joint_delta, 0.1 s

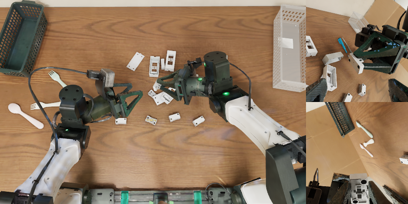R joints 19 92 50 6 -51 82, 338 0 176, 24 89 -38, -45 -24 -86, 21. L joints -8 72 26 30 52 -25, 305 82 204, 51 -84 -18, -62 -50 61, 65. Camera 26 34 899, 33 -1 -94, -1 -100 1

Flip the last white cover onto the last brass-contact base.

R481479477597386551494 L513566507643607491501
